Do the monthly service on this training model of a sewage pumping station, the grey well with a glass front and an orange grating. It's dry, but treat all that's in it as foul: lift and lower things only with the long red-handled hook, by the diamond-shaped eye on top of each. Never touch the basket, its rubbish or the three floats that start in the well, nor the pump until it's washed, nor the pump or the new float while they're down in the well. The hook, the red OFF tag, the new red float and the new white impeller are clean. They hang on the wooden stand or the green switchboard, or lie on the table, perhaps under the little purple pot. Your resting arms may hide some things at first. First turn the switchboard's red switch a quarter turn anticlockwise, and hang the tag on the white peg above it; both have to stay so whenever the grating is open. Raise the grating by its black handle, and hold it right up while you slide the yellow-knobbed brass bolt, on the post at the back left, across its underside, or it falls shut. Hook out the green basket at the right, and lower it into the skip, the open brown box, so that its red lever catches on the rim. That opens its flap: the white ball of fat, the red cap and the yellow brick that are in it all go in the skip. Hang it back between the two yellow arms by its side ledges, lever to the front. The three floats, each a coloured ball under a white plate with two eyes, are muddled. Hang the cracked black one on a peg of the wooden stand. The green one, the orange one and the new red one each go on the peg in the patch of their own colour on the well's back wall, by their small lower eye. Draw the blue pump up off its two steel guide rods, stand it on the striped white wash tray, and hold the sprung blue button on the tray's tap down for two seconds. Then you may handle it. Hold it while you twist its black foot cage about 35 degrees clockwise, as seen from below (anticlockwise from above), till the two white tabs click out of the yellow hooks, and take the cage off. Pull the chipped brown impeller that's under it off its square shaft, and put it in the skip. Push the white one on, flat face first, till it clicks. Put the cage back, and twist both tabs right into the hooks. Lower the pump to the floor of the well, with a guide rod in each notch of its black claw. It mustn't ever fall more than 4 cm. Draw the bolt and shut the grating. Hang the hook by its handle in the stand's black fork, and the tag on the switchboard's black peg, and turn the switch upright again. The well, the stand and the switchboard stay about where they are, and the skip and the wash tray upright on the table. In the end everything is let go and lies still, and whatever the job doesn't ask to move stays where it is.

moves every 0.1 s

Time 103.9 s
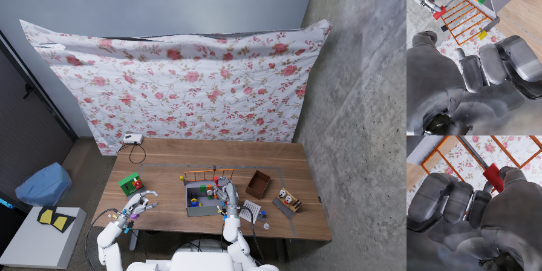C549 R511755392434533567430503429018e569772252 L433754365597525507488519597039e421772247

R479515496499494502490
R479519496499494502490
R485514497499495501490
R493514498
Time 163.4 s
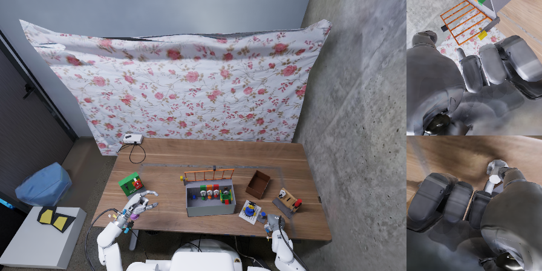C549 R590821354503600498447499415014e611730243 L433754365597525507488519597040e421772247

R496463502509500498490
R492467502516500497490
R482475496518498497490
R473479494517496497490
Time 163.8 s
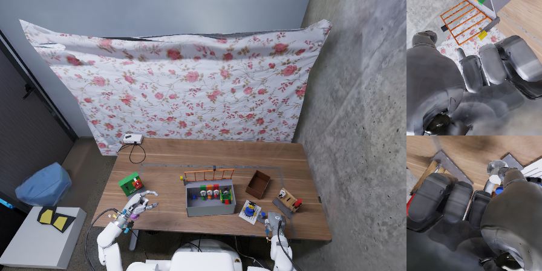C549 R588808356508598517448519417014e608728235 L433754365597525507488519597040e421772247

R465484492513494498490
R463487493510493499490
R463487494509492499490
R462489495507491499490
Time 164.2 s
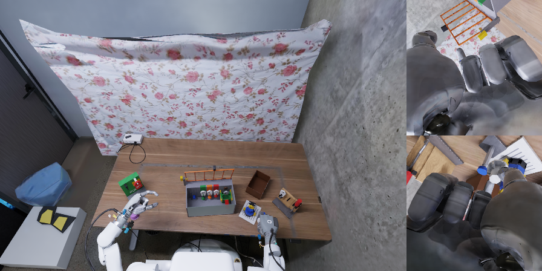C549 R574801354510593536458536417014e607728232 L433754365597525507488519597040e421772247

R461491496506491499490
R460490497505491499490
R472492499503494500490
R472493499503493500490
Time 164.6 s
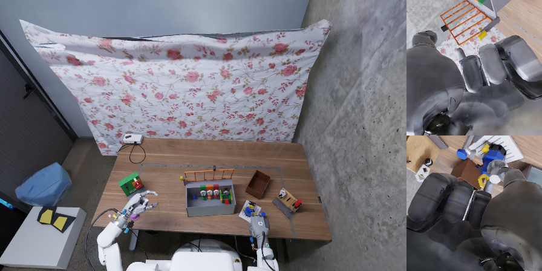C549 R561798353508591542467542415014e607729234 L433754365597525507488519597040e421772247

R467491499504492499490
R460490499503490499490
R472494499502493499490
R473494500502494499490
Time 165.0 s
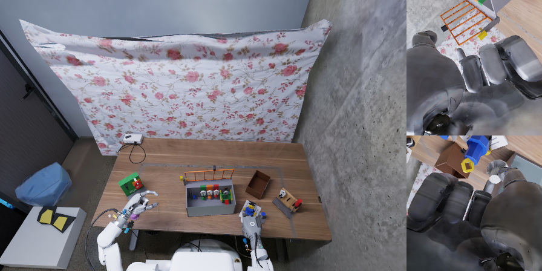C549 R550796353506589546477546414014e608731238 L433754365597525507488519597040e421772247

R467494499501492499490
R460493499501490499490
R472493500502493499490
R472495500501493500490
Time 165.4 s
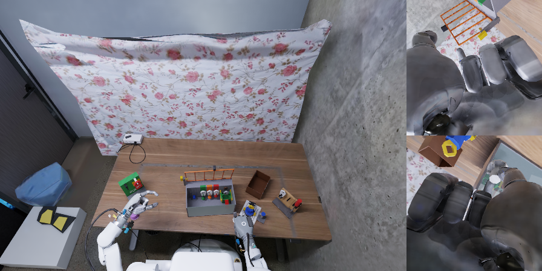C549 R538794353503588547488547413014e608735241 L433754365597525507488519597040e421772247

R467495500500492499490
R461493500501491498490
R473493501501494500490
R473495501500493500490
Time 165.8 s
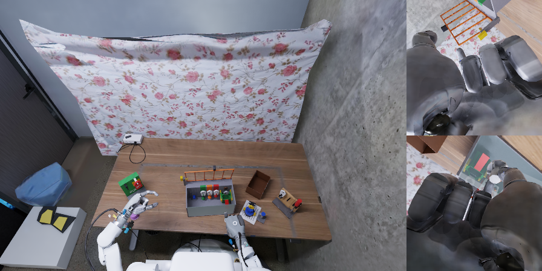C549 R526793352500588547498547412014e605741242 L433754365597525507488519597040e421772247

R467496501500492498490
R460494501501490498490
R473495501500494500490
R475495502500494499490
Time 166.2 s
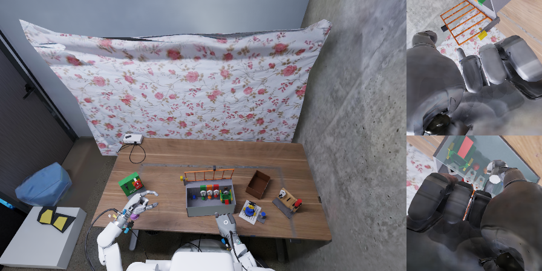C549 R515792352498589546507546412014e602746244 L433754365597525507488519597040e421772247

R468496502500492498490
R461495502500490498490
R474495502500494499490
R474495503500494499490
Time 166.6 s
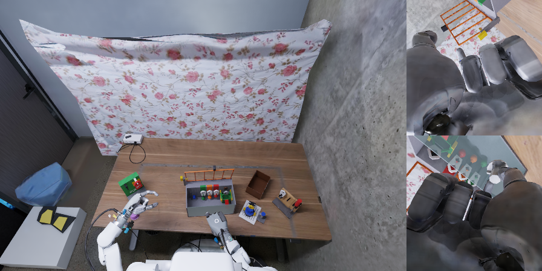C549 R503792353495590544519544412014e596754247 L433754365597525507488519597040e421772247

R467498502499492498490
R461497503499490498490
R474495503500493499490e489515518
R474496504500494498490
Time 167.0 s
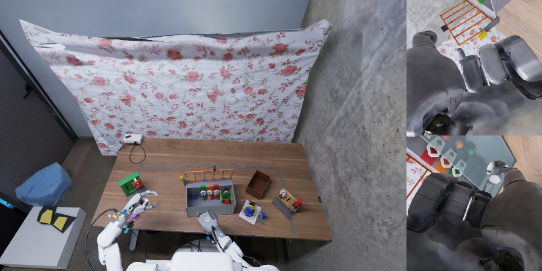C549 R491792353494591541529541414014e591761253 L433754365597525507488519597040e421772247

R467500503498492497490
R460499503498490498490
R474496504500493499490
R474498504499494498490
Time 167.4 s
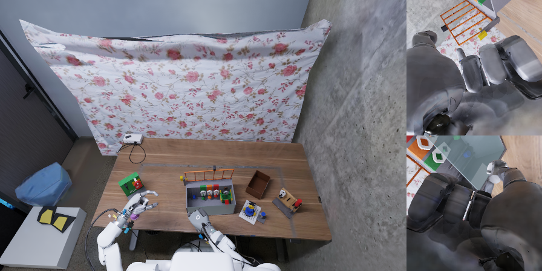C549 R479793354493592538539537416014e584767261 L433754365597525507488519597040e421772247

R468502504498492497490
R461501505498491497490
R475499505499494498490
R474501505498494498490
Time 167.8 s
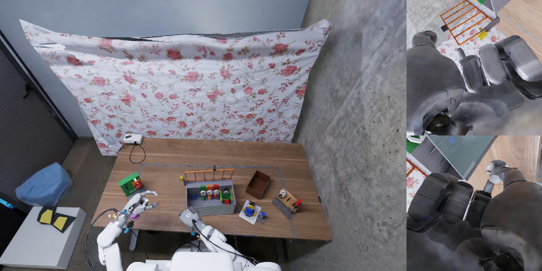C549 R468795355493594533549532419014e575772271 L433754365597525507488519597040e421772247

R469506506496492497490
R463506508496491496490
R476502508498495497490
R477505509497495497490
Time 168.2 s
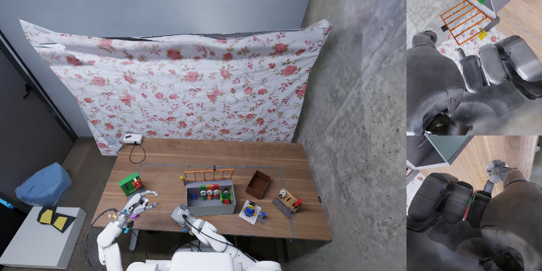C549 R456798357494596526557525422014e566774282 L433754365597525507488519597040e421772247

R472512510494494496490
R468514514494494496490
R479508511497496497490
R488514513494498497490
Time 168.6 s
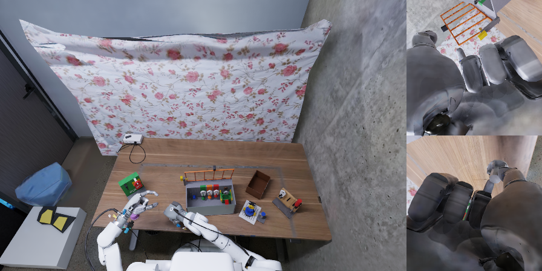C549 R447804360497599517563515424014e556774292 L433754365597525507488519597040e421772247

R489523517491500496490
R490526523491501495490
R494516517494501497490
R500514512497501498490
